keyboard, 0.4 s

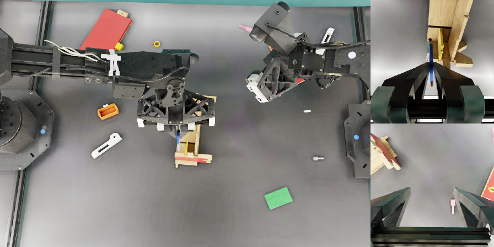R 153 662 290, -40 87 31, 66 3 75, 60. L -24 695 159, 1 97 -26, 100 -1 1, 4. Camera 812, -1 97 25, 100 1 0

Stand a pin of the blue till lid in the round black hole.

L> f10 x4
